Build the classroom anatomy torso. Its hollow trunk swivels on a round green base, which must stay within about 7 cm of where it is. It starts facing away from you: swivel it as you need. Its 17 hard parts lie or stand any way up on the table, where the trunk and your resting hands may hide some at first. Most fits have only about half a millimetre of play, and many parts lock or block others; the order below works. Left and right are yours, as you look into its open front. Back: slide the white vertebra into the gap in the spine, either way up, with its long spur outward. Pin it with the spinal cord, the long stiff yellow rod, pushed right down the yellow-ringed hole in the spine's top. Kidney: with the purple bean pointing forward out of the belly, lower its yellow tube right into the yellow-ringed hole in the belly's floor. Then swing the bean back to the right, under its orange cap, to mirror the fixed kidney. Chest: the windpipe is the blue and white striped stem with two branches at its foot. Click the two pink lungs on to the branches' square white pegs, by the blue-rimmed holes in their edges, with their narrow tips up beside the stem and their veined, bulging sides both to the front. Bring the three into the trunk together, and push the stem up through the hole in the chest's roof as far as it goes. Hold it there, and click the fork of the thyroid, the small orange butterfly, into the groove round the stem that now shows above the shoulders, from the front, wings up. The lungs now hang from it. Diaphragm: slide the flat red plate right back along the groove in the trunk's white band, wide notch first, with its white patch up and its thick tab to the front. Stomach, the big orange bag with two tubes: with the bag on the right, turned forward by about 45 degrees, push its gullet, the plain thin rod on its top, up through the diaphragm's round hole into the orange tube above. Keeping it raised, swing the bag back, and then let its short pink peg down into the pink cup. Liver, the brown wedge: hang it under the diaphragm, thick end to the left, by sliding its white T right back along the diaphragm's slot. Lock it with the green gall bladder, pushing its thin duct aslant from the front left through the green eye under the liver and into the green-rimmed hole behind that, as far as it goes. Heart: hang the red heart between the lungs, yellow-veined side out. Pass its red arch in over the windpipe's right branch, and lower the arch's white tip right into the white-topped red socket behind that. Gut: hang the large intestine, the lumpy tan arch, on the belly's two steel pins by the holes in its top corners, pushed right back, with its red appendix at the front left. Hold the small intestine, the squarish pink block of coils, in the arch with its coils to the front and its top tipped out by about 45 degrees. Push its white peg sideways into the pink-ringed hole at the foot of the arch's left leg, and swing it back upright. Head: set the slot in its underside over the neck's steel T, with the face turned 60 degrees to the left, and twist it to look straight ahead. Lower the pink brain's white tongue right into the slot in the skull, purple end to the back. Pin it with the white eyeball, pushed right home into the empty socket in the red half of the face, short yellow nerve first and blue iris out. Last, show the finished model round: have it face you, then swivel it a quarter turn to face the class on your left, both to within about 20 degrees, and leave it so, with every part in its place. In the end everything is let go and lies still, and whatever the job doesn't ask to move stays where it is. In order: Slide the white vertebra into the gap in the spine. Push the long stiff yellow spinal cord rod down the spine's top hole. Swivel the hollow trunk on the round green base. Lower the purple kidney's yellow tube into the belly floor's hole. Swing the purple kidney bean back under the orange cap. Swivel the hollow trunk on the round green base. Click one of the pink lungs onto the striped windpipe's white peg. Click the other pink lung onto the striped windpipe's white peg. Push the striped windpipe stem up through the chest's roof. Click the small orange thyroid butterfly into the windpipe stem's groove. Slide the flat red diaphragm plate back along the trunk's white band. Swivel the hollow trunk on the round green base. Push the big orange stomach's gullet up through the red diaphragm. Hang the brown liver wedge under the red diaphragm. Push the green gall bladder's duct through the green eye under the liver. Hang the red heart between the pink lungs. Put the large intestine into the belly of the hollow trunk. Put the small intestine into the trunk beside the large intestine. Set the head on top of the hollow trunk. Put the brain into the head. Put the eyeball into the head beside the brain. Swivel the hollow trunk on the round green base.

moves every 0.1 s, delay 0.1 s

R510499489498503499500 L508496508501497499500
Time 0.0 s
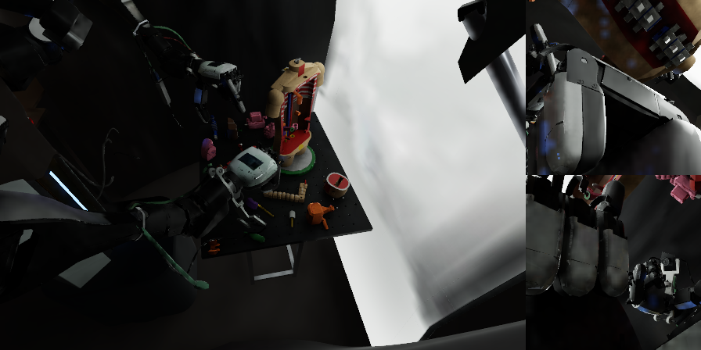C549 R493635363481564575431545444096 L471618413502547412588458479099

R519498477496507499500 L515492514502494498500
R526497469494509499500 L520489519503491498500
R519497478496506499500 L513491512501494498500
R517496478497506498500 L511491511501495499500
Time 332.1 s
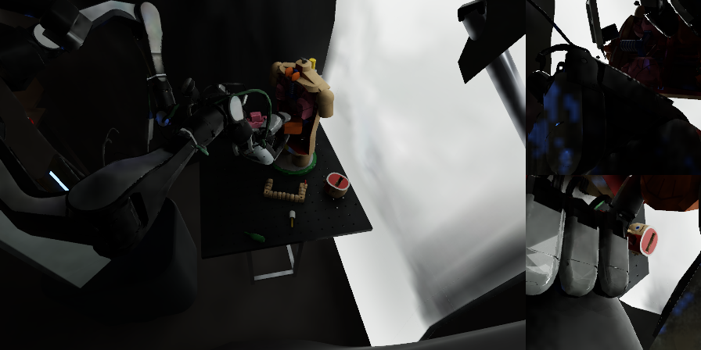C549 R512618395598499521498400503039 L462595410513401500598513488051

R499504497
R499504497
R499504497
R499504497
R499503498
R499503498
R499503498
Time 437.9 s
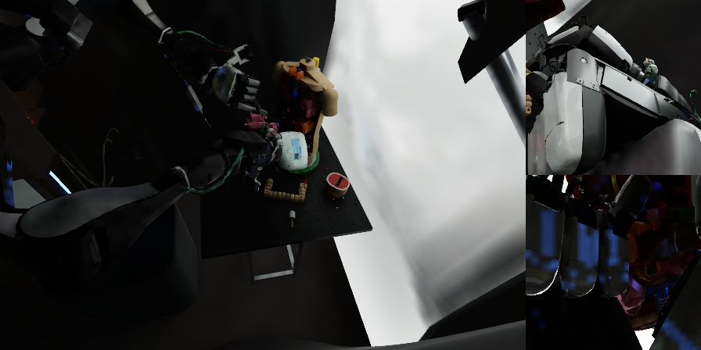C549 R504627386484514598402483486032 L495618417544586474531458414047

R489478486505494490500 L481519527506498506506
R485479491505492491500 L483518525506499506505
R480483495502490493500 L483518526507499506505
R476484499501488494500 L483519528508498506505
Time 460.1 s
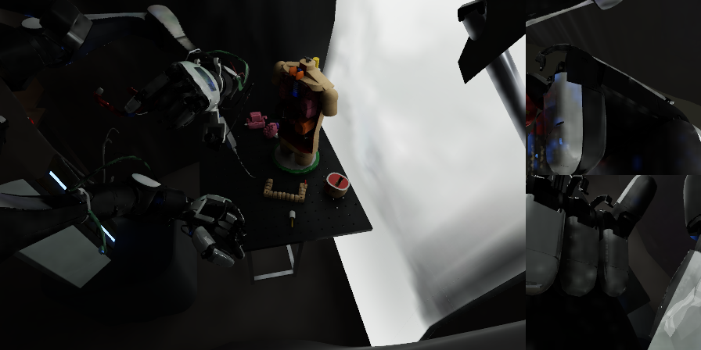C549 R480638313516562423452436439023 L444571356405473484529447420037

L507489503497503519490
L509491503497503519490
L510492503497503518490
L512492503496503518490
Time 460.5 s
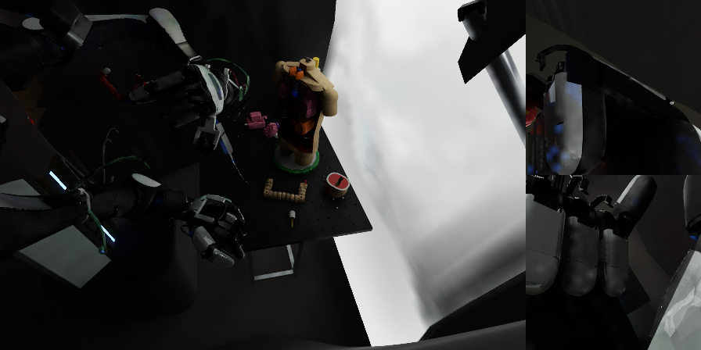C549 R480638313516562423452436439023 L447566357415448490538452421037

L513492504496502518490
L515494504496502519490
L515495505496503519490
L516497505496503518490
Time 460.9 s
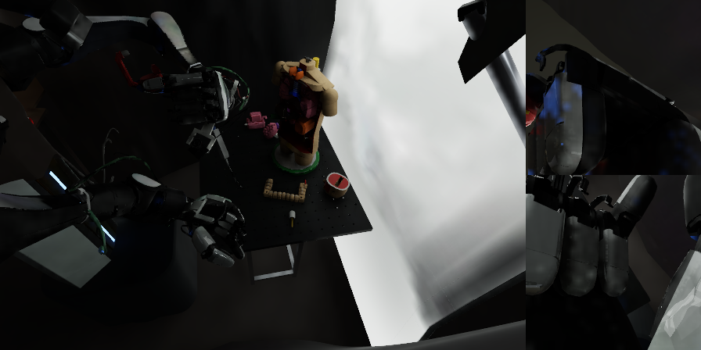C549 R480638313516562423452436439023 L452563359431428496547459422037

L517498506495503518490
L519499506495503518490
L520500507495502518490
L521502507495502518490
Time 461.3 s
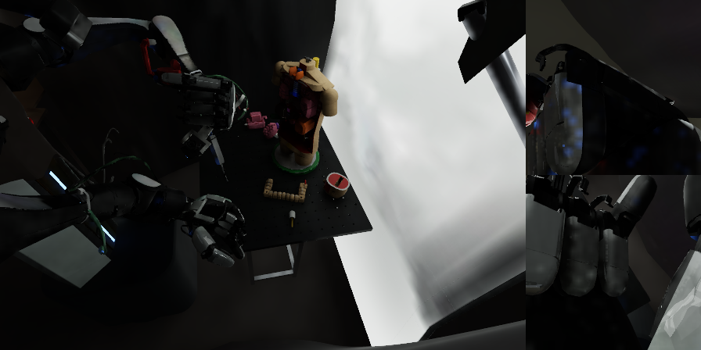C549 R480638313516562423452436439023 L459561361452412504553467422037

L521504508494502518490
L521506508494502518490
L522507509494502518490
L523509509494502518490
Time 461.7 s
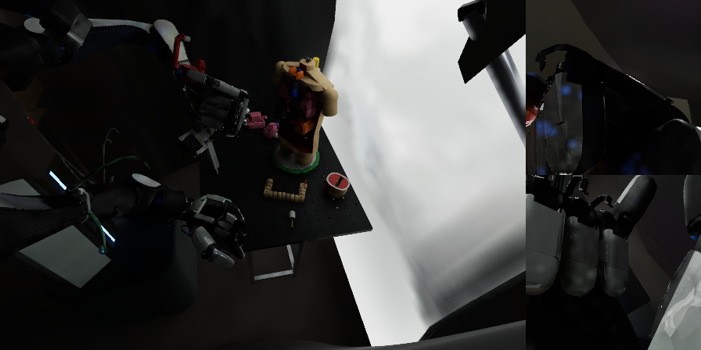C549 R480638313516562423452436439023 L468562365476404513558475423037

L524511509494502518490
L524513510493501518490
L523514511493501518490
L523517511493501517490
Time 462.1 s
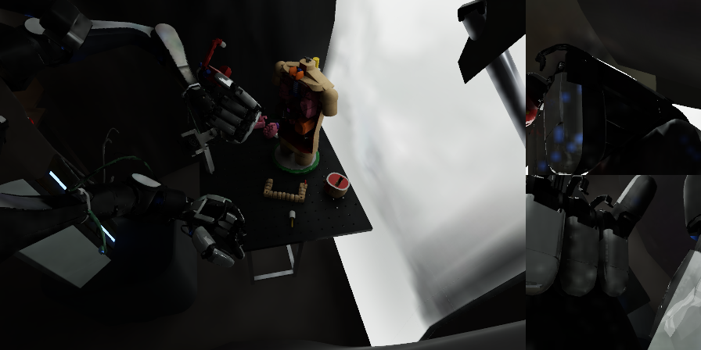C549 R480638313516562423452436439023 L477566369502403523562483423037

L522518511493501517490
L522521512493500517490
L522522513492500518490
L521525513492500518490
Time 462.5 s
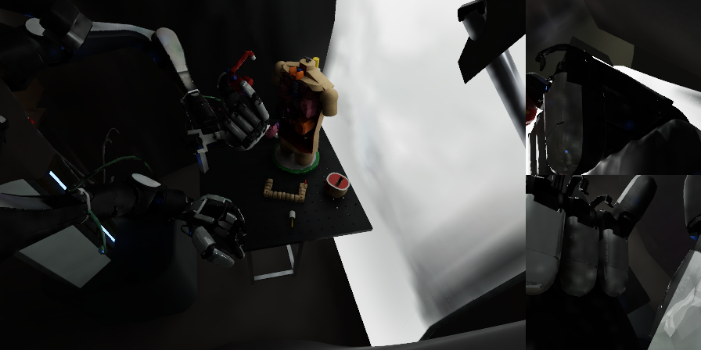C549 R480638313516562423452436439023 L487573374525409533564490424037

L520526513492500517490
L519528513492499517490
L518529513492499516490
L510519508495499510490
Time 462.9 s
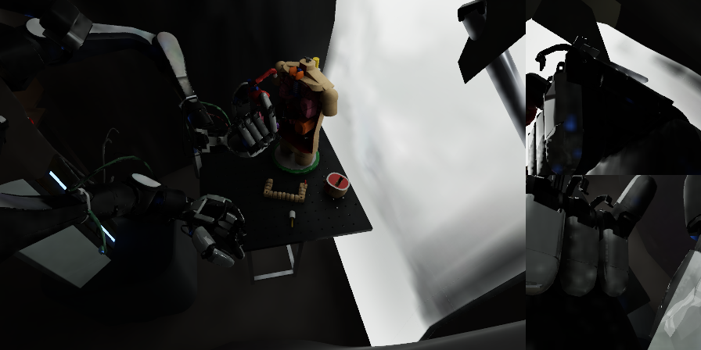C549 R480638313516562423452436439023 L495583380546423544566497425037

L508518508496499509490
L509520510494499510490
L510521510494499510490
L505513504498500506490
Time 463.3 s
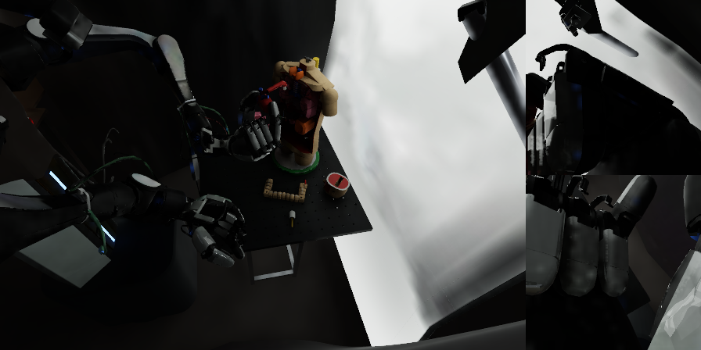C549 R480638313516562423452436439023 L499591384556434550567500426037

L503510504498499504490
L504511506497499505490
L504511506497499505490
L503510504498499504490
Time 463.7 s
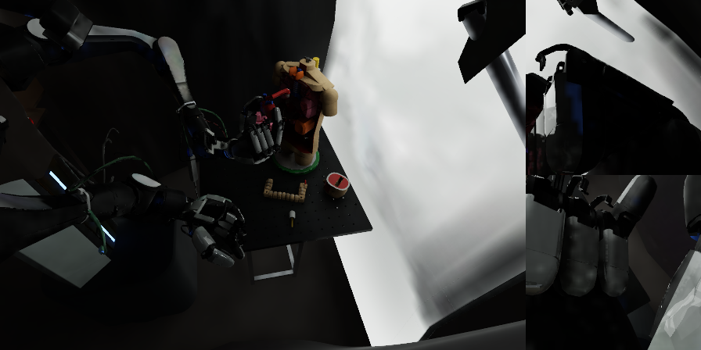C549 R480638313516562423452436439023 L501595386560440553567502426037

L502508504498499503490
L502508503498499503490
L502507503499499503490
L502507503499500503490
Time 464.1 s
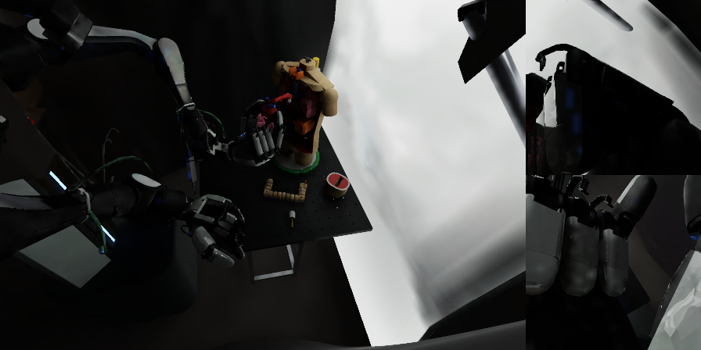C549 R480638313516562423452436439023 L502599387562445555568504427037

L502506504498500503490
L501504503
hold
hold
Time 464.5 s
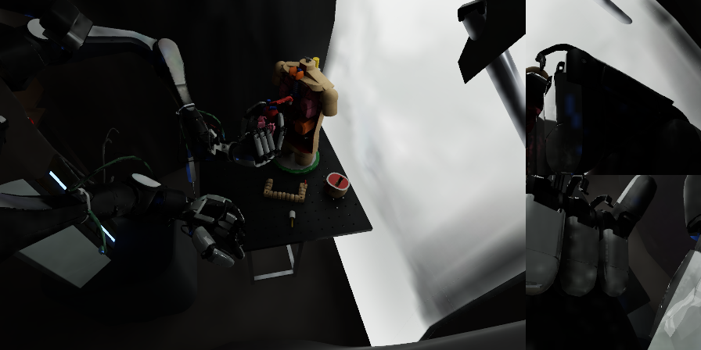C549 R480638313516562423452436439023 L503601388564448556568504427037

hold
R510490503501501497532
R521480506503503493532
R527475507504504491525
